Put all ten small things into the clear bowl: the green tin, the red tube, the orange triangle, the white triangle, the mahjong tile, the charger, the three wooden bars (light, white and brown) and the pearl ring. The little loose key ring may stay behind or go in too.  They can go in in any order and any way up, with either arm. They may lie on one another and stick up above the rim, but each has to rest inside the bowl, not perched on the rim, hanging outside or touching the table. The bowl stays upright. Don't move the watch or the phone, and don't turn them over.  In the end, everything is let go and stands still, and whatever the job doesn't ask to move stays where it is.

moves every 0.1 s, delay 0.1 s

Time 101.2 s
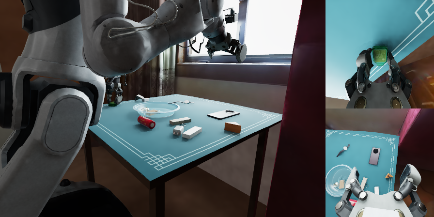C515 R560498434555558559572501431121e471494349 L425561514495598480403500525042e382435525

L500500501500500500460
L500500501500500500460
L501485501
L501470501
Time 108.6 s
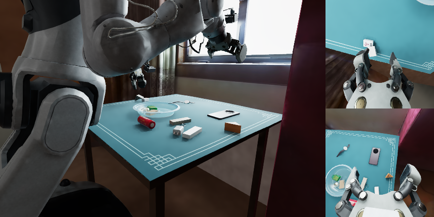C515 R560498434555558559572501431121e471494349 L460542536518598489446500416055e387434526

L492502515500495501500
L494503515500495500500
L494504515500495500500
L494503512500496500500
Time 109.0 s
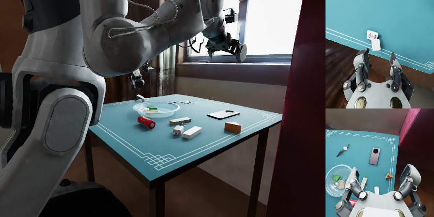C515 R560498434555558559572501431121e471494349 L456543543518598490452500412055e386434526

L496501506
L498504503
L499506503500498500500
L499507503500497500500
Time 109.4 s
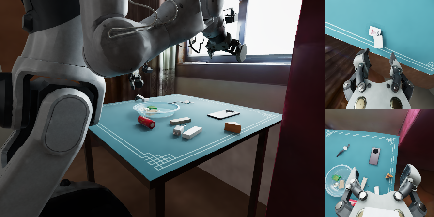C515 R560498434555558559572501431121e471494349 L455544546519598491455500411055e386435526

L499506502
L500507501499498500500
L501508499
L501505498
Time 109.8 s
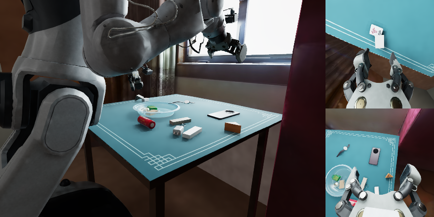C515 R560498434555558559572501431121e471494349 L455547547519598491458500409055e387436526

L501502499
hold
hold
hold
